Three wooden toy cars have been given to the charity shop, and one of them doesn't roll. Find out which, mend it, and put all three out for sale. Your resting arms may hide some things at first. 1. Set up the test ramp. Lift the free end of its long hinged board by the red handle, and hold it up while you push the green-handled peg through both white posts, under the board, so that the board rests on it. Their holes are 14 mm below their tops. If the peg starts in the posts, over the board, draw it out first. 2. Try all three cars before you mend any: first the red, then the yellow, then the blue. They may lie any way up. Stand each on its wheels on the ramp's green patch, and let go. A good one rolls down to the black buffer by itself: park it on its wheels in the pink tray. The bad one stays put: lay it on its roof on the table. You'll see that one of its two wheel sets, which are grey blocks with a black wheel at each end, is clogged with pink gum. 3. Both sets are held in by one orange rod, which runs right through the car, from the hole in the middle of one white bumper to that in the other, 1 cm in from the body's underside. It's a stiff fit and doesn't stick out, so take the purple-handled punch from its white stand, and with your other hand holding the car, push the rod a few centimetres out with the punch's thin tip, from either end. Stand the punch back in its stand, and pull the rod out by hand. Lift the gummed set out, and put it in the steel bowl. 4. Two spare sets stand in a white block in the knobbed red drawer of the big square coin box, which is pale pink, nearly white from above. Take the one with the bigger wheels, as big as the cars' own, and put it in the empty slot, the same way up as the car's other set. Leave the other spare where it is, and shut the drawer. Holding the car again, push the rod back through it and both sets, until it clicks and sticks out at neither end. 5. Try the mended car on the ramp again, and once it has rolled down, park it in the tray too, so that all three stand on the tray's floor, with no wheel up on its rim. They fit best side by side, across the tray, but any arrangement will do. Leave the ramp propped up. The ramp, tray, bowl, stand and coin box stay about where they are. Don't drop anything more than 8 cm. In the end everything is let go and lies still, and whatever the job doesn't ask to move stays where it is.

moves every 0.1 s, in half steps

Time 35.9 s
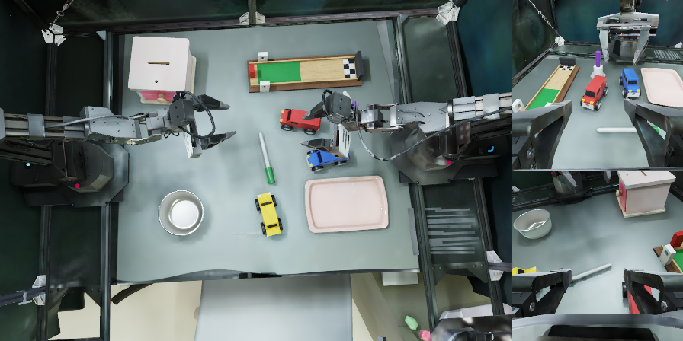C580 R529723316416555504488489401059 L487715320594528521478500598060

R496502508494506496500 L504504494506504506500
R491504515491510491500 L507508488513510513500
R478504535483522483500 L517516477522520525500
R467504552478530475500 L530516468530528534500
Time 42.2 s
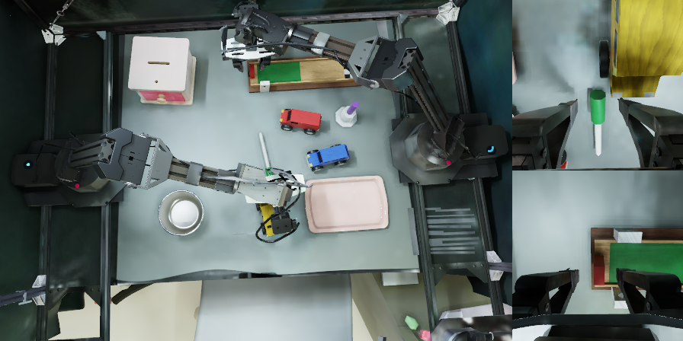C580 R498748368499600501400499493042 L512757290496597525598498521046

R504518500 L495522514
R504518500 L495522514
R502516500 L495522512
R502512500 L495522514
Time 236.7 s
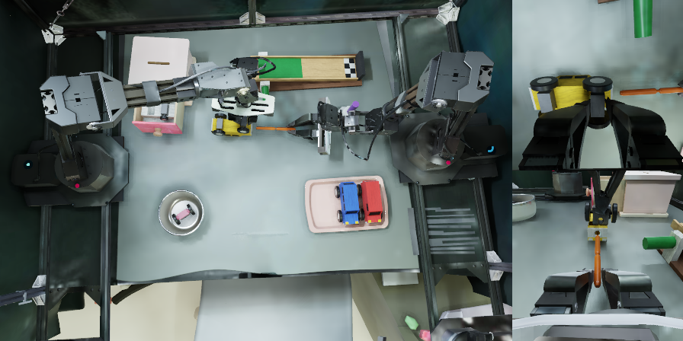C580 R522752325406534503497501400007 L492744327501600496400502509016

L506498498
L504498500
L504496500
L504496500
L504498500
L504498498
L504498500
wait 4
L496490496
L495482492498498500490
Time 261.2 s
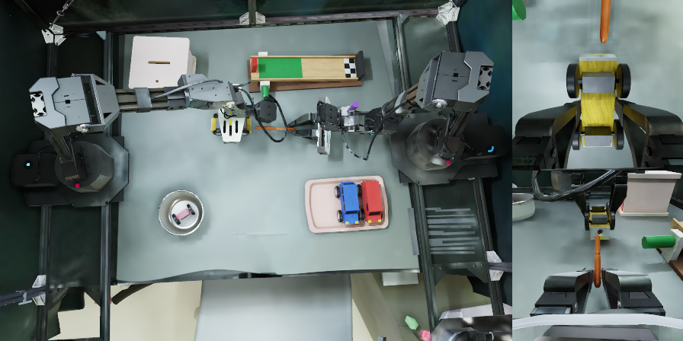C580 R522752325406534504496500400007 L484753328500600499500501600036

R484498501 L498500500502510500490
R486500497500500500494 L496502498502506500490
R488498497 L496502498
R492498499 L496502500
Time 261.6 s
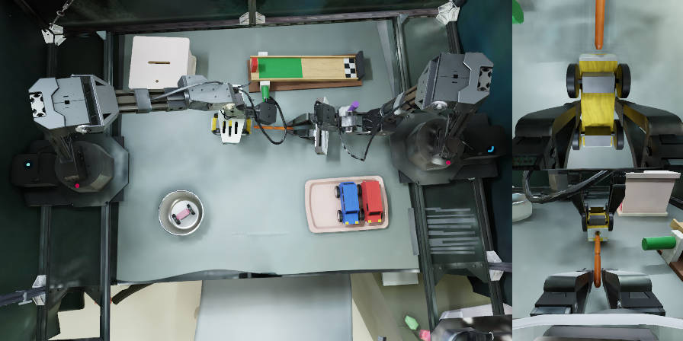C580 R521752325406535505495500400007 L484753328500600500503500600036

R492498499
R494498500
R494498500
R494498500
R494498500
R494498500
R494498500
R496500498
hold
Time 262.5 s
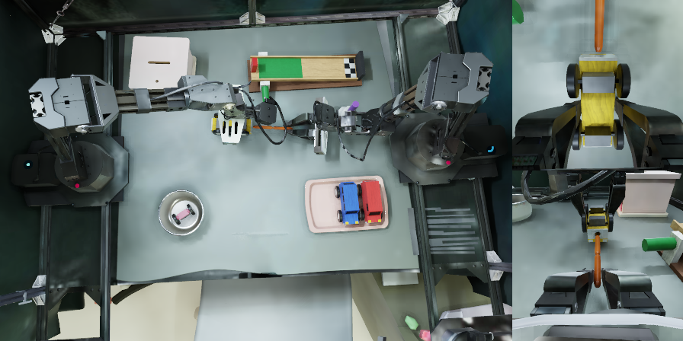C580 R520752325406535505495501400007 L484753328500600500503500600036

hold
hold
hold
R498500498500494500494
R496498496500490502494
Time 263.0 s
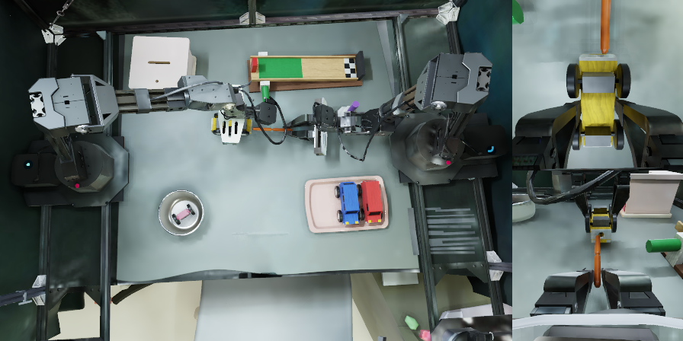C580 R520752324406534502498501400007 L484753328500600500503500600036

R496498506500496500494
R495498518500504500494 L496502500
R493500514 L496502500
R491498511 L496502500
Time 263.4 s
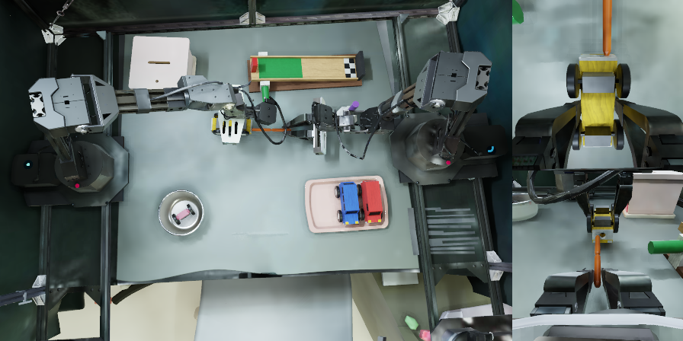C580 R519752324406535501500501400007 L484753328500600500503500600036

R489496509 L496502500
R489496509
R489496509
R489494509
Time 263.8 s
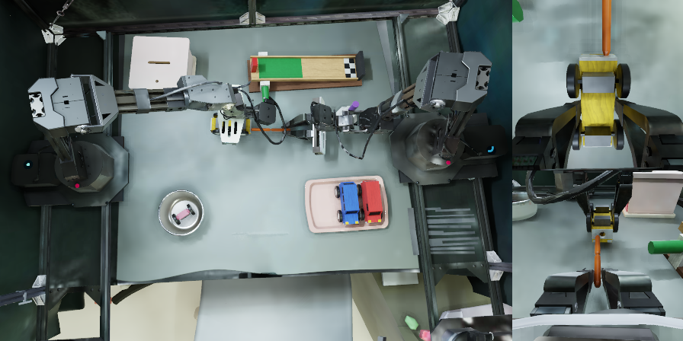C580 R519752325406535501499501400007 L483753328500600500503500600036

R491494509
R491494509
R491494509
R491494509
R491494509
R491494509
R499494508
R508494506
R516494507
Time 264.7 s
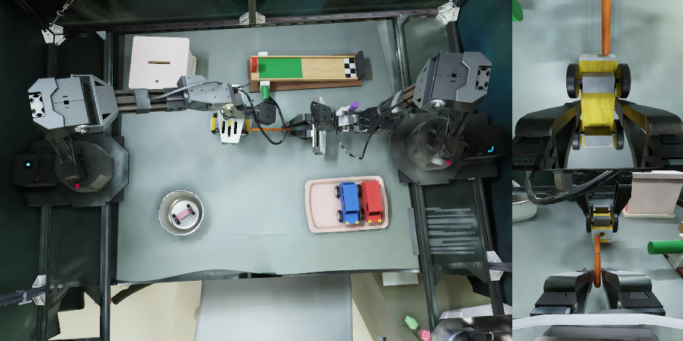C580 R519752325406535501499501400007 L483753328500600500503500600036

R526496508
R518498507
R505498508
R494496508
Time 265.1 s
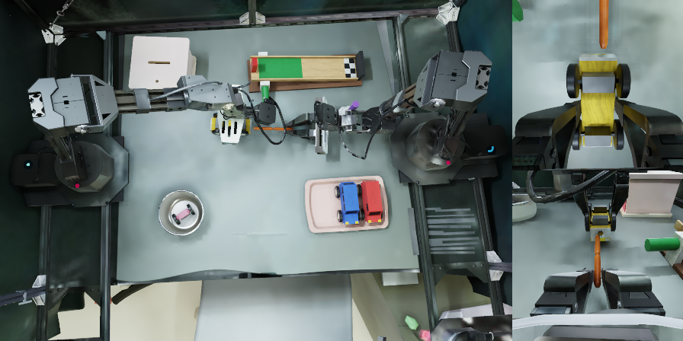C580 R520752325406534502498500400007 L483753328500600500503500600036

R492496505
R492496505
R496496504
R498496502
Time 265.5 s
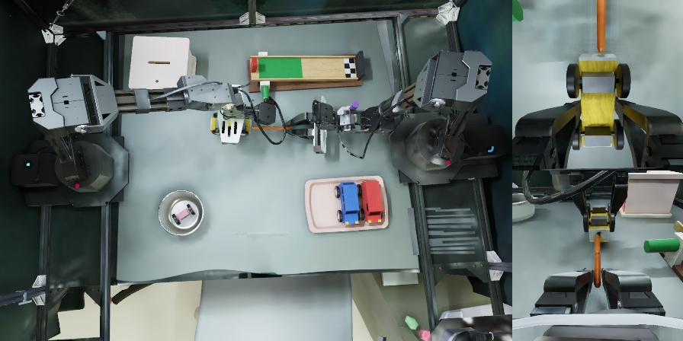C580 R520752326406535502498500400007 L483753328500600500503500600036

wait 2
R498496502
hold
R500496502
R498496502
R500496502
R500496502
R500496502
R500496502
R500496502
R500496502
R500496502
R500496502
R500496502
R500496502
R500496502
R500496502
R500496502
R500496502
R500496502
R500496502
R496496502
R494496504
R492496501
R492496501
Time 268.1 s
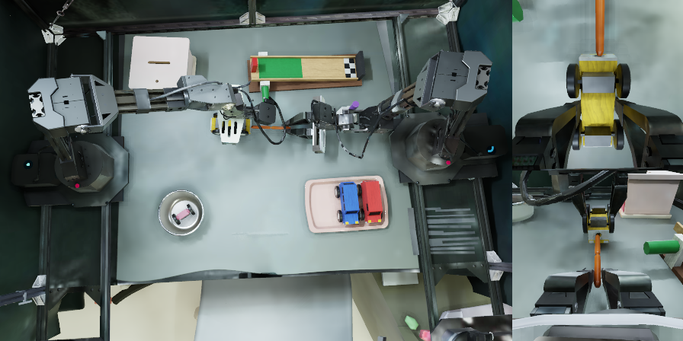C580 R519752326406534502498501400007 L483753328500600500503500600036

R492496499
R492496499
R494496500
R496496500
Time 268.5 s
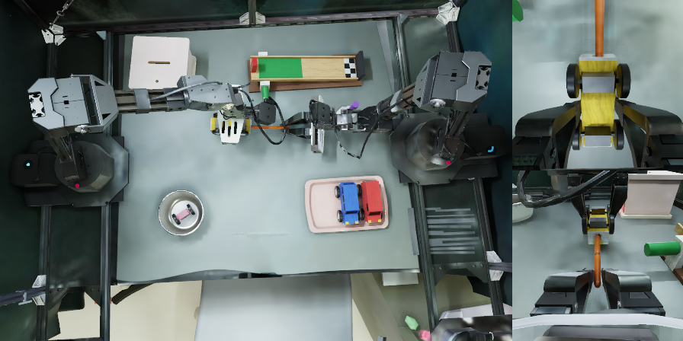C580 R518752326406535502498501400007 L483753328500600500503500600036

R498496500
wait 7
R494498500
R490498499
R484498501
R482498499
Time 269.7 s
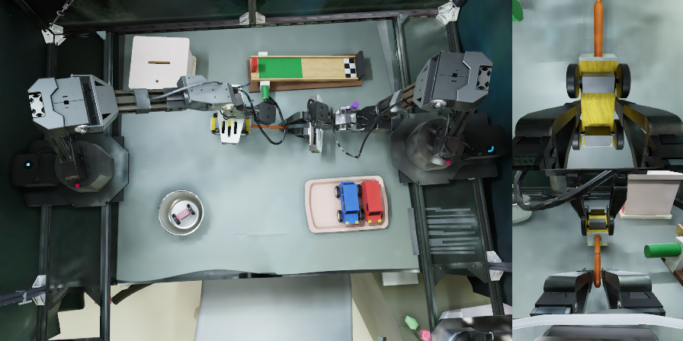C580 R517752326406535503497501400007 L483753328500600500503500600036

R484496499
R484498499
R480498499
R482498499
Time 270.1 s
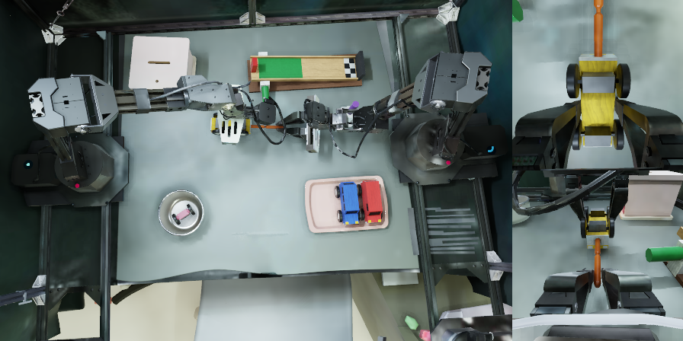C580 R514752326406535503497501400007 L483753328500600500503500600036

R480498499
R480498501
R480498501
R480498501
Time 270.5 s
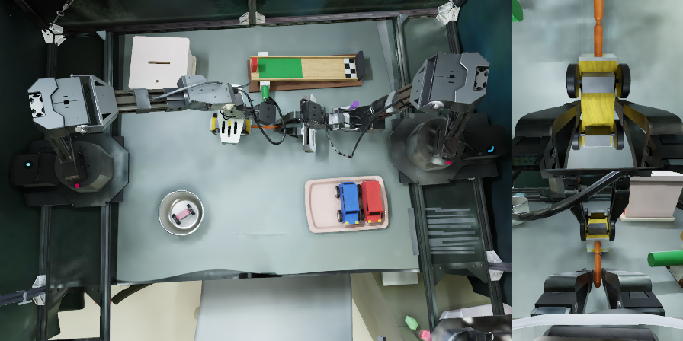C580 R512751326406535503497501400007 L483753328500600500503500600036

R478498499
R480498499
R480498499
R480498499
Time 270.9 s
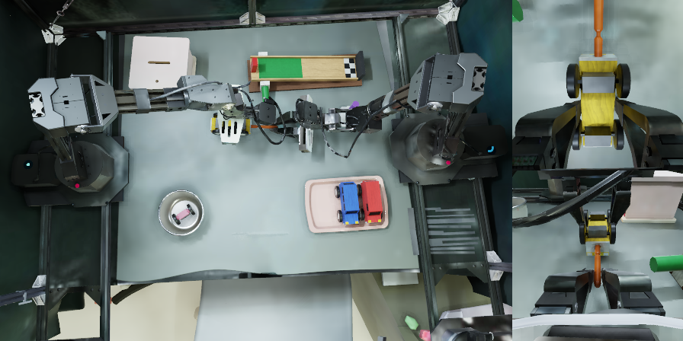C580 R510751326406535503497501400007 L483753328500600500503500600036

R482498499
R480498499
R478498499
R480498499
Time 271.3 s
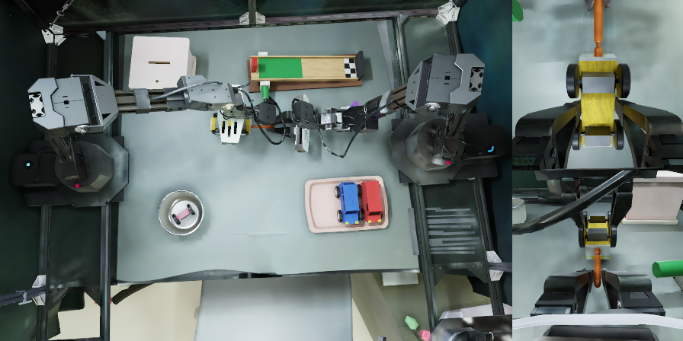C580 R507751326406535503497501400007 L483753328500600500503500600036

R480498501
R478498501
R480498499
R480498499
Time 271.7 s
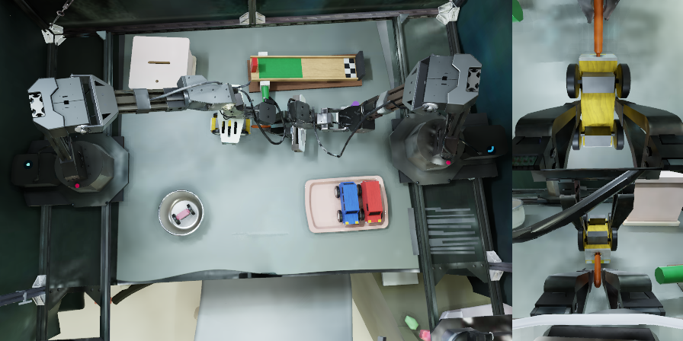C580 R505751327406535503497501400007 L483753328500600500503500600036

R480498499
R480498499
R480498499
R476498498
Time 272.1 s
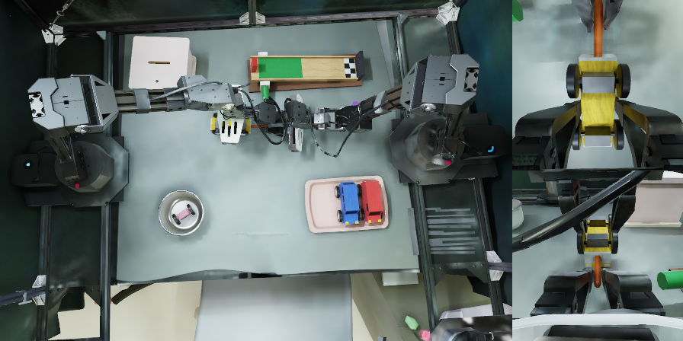C580 R503752327406535503497501400007 L483753328500600500503500600036

R478498499
R478496499
R478496499
R482498499
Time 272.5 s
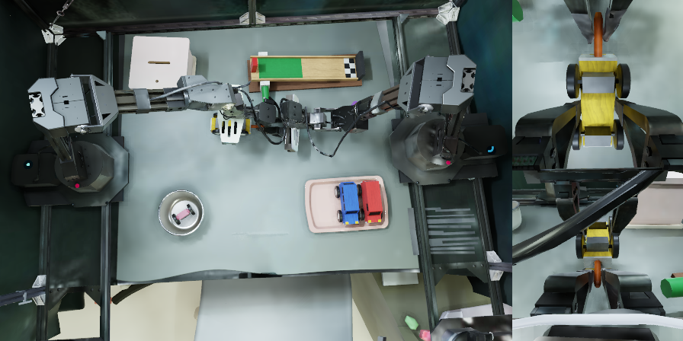C580 R500752327406535503497501400007 L483753328500600500503500600036

R486498499
R490496497
R492498499
R492498499
R492498499
R492496499
R494498500
R492496499
R492496499
R492496499
R492496499
R494498500
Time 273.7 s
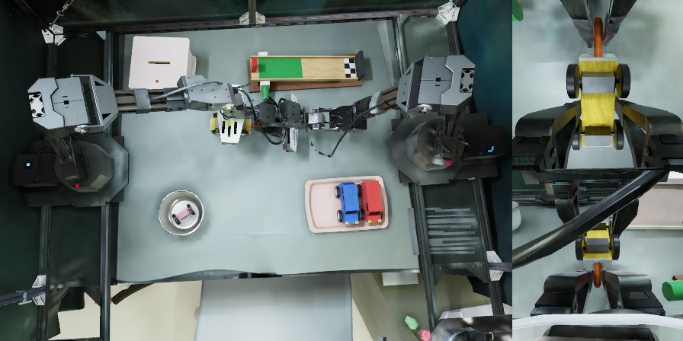C580 R500752327406535503497500400007 L483753328500600500503500600036

R494496500
R494496498
R496498498
R496498498
R496498498
R496498498
hold
R498498500
R498498498
hold
R498498500500500500514
R498496498500500502513
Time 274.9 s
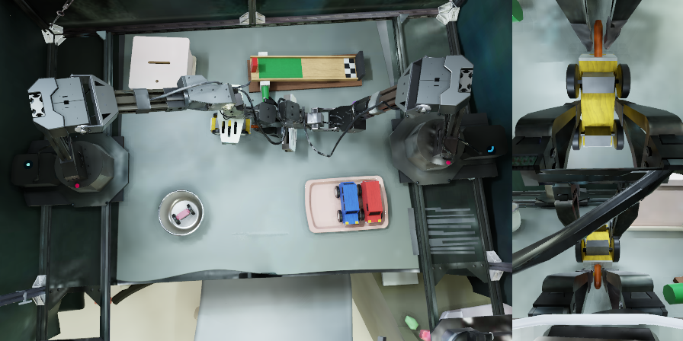C580 R499751326406534502498501400014 L483753328500600500503500600036

R500498500500500500510
R506504502
R506508504
R508508506
R508508504
R508508504
R522508503
R536508502500500496500
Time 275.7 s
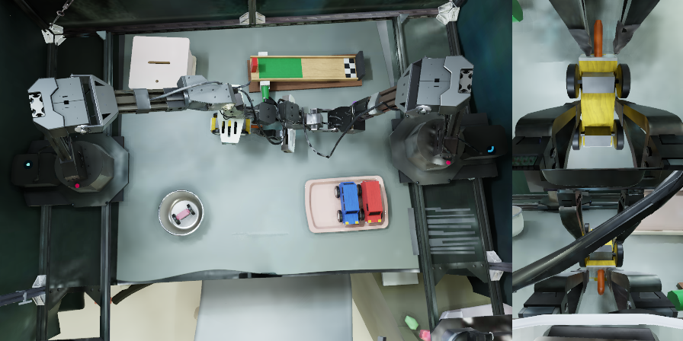C580 R498750326406533502498500400019 L483753328500600500503500600036

R552506503
R564508508500502496500
R554496499
R543484493498504496500
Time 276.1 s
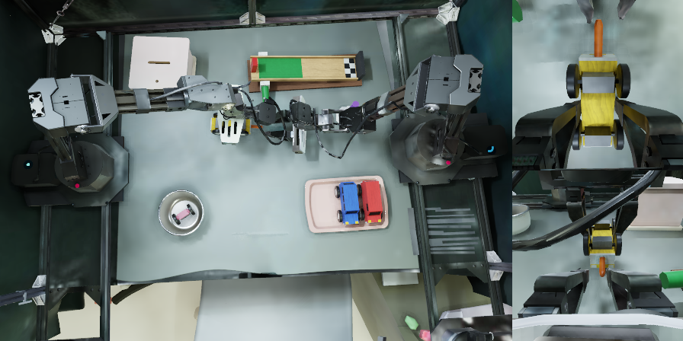C580 R505749325405532502498500400019 L483753328500600500503500600036

R528472476498502496494 L501492490498498496490
R522470463498500496494 L501482482499496492490
R517468455498498494492 L502470470499494486490
R515466457500496494495 L505460460499494482490
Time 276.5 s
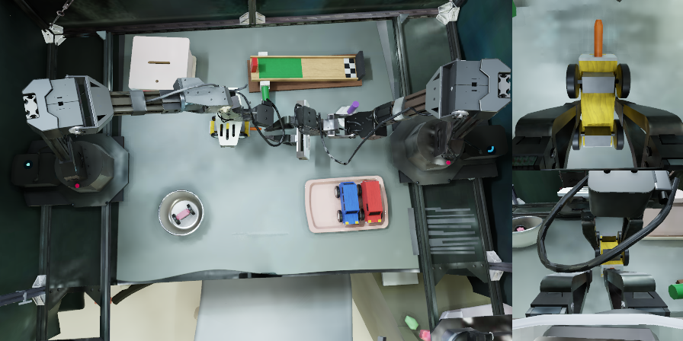C580 R507741318405531500499499400010 L483752325503600500501500600036

R515470457500496494500 L507460452502494472490
R515470459500496494500 L505466446502492466490
R513470455500494494500 L506472442504494462490
R513470453502494494500 L506476442506494462490
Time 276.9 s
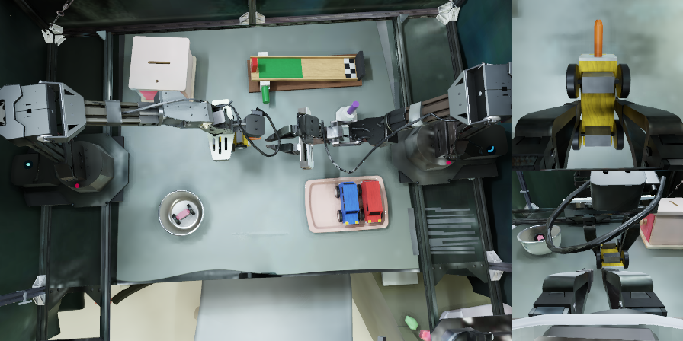C580 R507733309405532496503498400009 L483748315521598502496499600036

R504484464504494494491 L508476442504496462490
R496496476504494496491 L508478442504498464490
R491508491 L507480452502498470490
R488514501 L506484460499498478490
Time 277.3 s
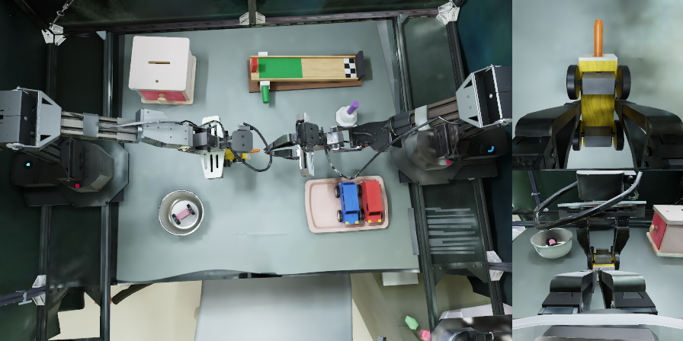C580 R506730304405531493507500400000 L484746305538593503493499600036

R494520502 L507486478499500486490
R500520504 L506488494501500492490
R504518504 L504488502
R504516506 L506488502
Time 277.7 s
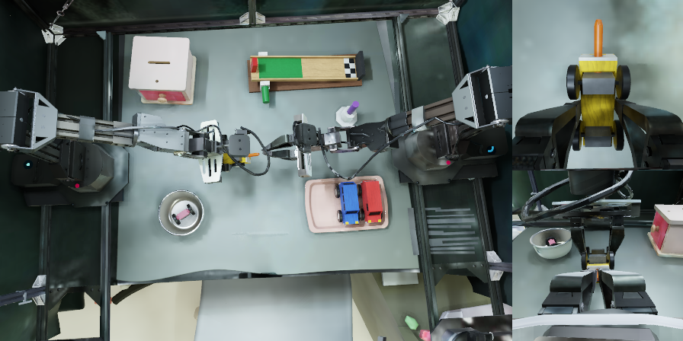C580 R505731304405532493507500400000 L484746303540592503493499600036

R506516506 L504488502
R506516506 L506488502
R506516506 L506488502
R506516506 L506488502
R506516506 L506488502
R506516506 L506488502
R504514506 L506488502
R504514506 L506488502
R504514506 L506488502
R504512506 L506488502
R504512504 L506488502
R504512506 L506488502
R504512506 L506488502
R504512506 L506488502
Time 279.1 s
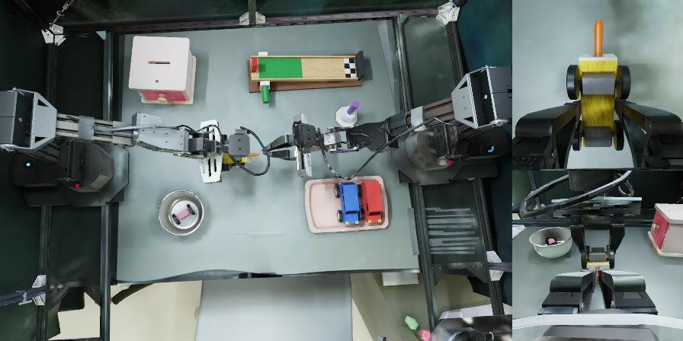C580 R505731304406532493507500400000 L484746303541591503493499600036

R504512504 L504490502
R504512504 L504492502
R504510506 L504492502
R504512506 L504492502
R504512504 L504492502
R504512504 L504492502
R504512506 L504492502
R504512506 L504494500
R504512504 L504496500
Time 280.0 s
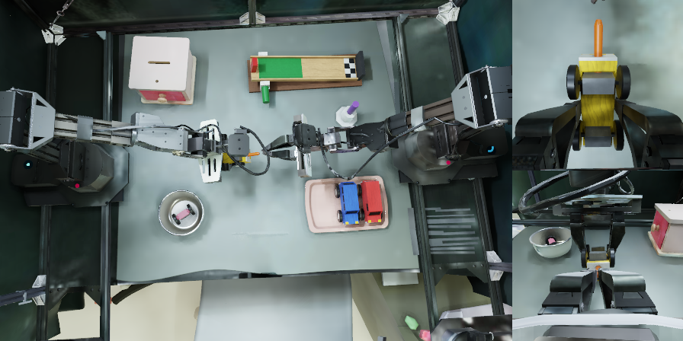C580 R505731304406532494507500400000 L484745303541591503493499600036

R502506502 L504496500
R502504504500500498500 L504496500
R502504502 L504496500
R502504504 L504496500
R502504504
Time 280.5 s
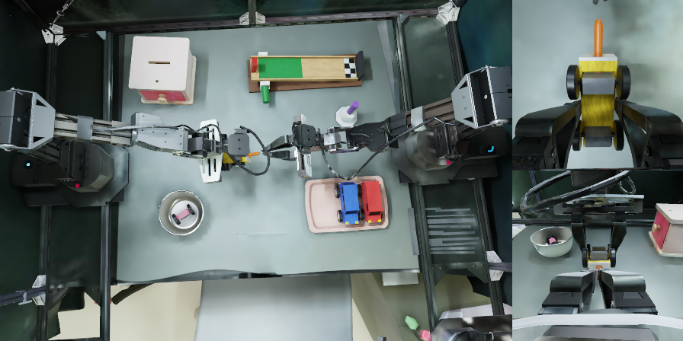C580 R505731303406532493508500400000 L484745303541591504493499600036

R502504506
R502504504
R502504504
R502504506
R502504506
R502504506
R502504504
R502504506
R502504504
R502504504
R502504502
R502504502
R502504502
R502504502
R502504502
R502504502
R502504502
R502504502
R502504502
R502504502
R502504502
R502504502
R502504502
R502504502
R502504502
R502504502
hold
R502502502
R502502502
R500504504
R496508504500502500500
R494510506
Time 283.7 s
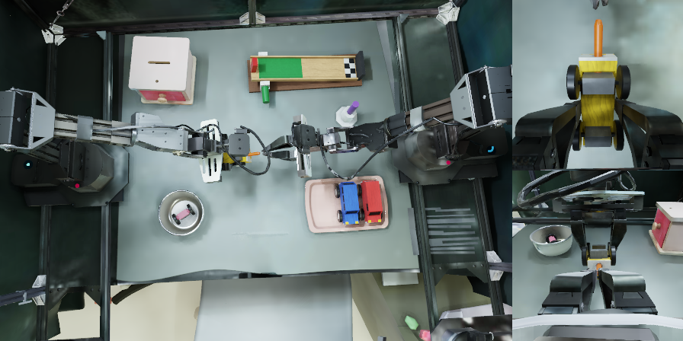C580 R505732304406533493507500400000 L484745303542591504493499600036

R492508503500504498500
R490508501
R490508499
R486508497
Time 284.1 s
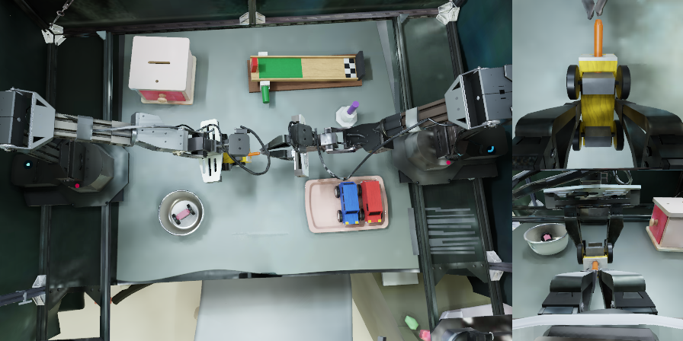C580 R503734305406534495505499400000 L484745303542591504493499600036

R484506495502498500500
R482504495
R482504495
R480506495
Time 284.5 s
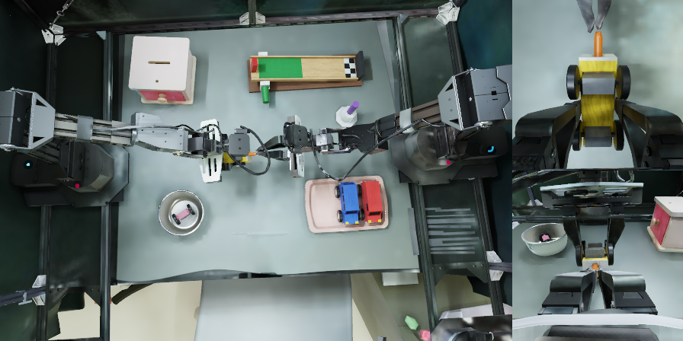C580 R501735305406534495505499400000 L484745303542591504493499600036

R480506495
R482504495
R482506495
R482506495
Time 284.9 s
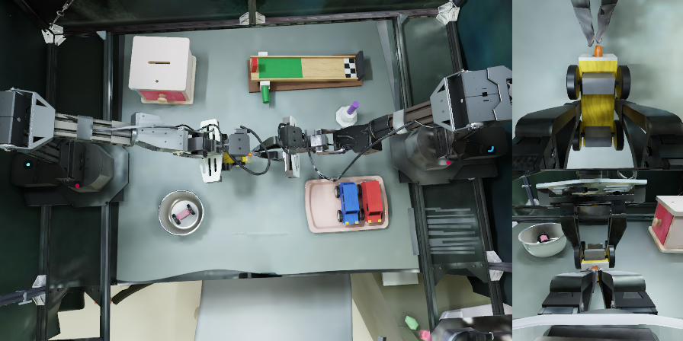C580 R498736304406534495505499400000 L484745303542591504493499600036

R484504495
R486502495
R486502495
R486500495
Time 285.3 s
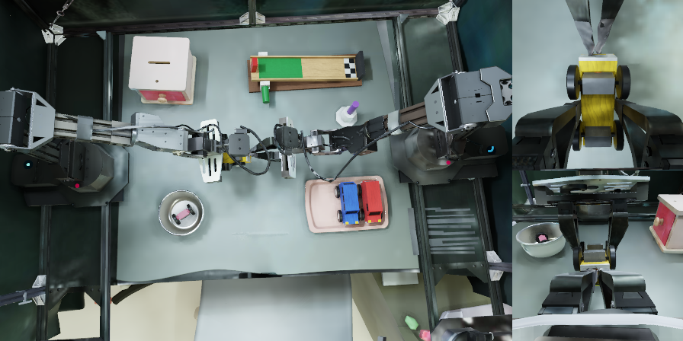C580 R496737304406535495505499400000 L484745303541591504493499600036

R488500495
R488498495
R492496496 L504498500
R492494496 L504496500
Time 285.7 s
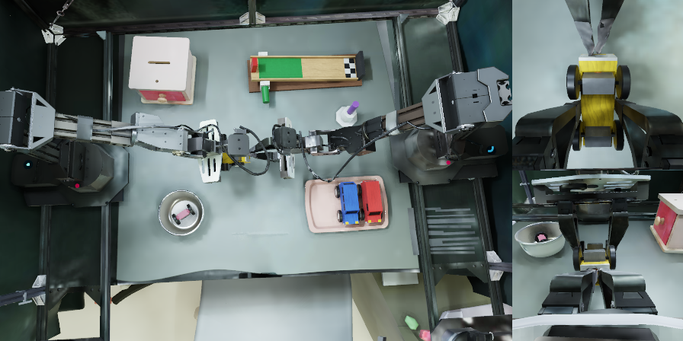C580 R495738304406535495505499400000 L483745303540591504493499600036

R492494496 L506496500
R494496496 L506496500
R494494496 L506496500
R494494496 L506496500
R494494496 L506496500
R504490496 L506496500
R514486497 L506496500
R532480498 L506496500
R546476499 L504496500
R526484498
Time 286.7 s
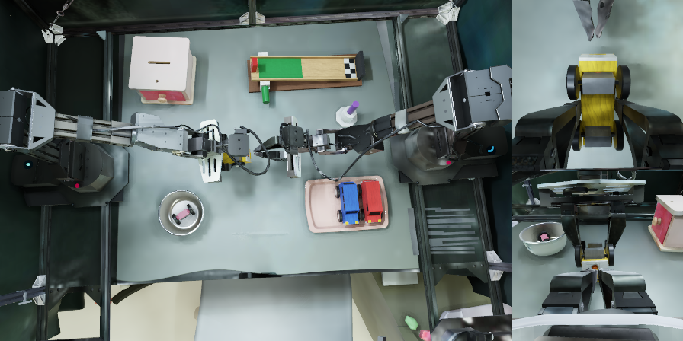C580 R500736304406535495505499400000 L484745303542591503493499600036

R502492496
R492502496
R486504495
R488502495
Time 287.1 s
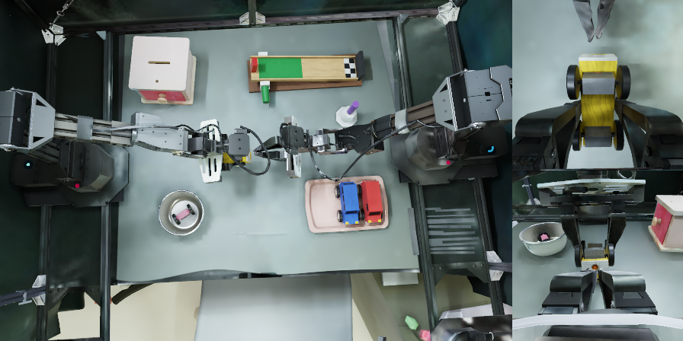C580 R499736304406535495505499400000 L484745303542591504493499600036

R492498496
R496496496
R498498496
R498498496
R498498496
R498498496
R498496496
R498496496
R498498496
R498498496
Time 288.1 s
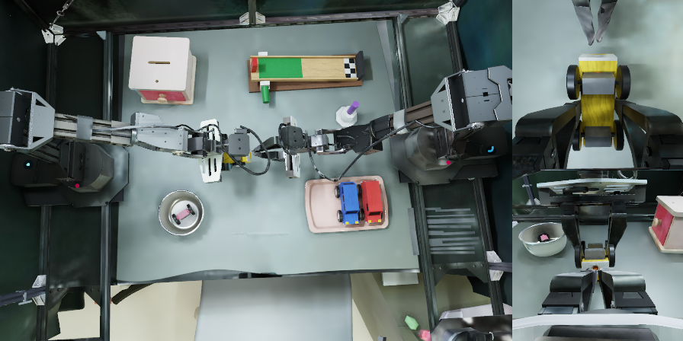C580 R499736304406534495505500400000 L484745303542591504493499600036

hold
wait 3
R496500500
R494502500
R492502499
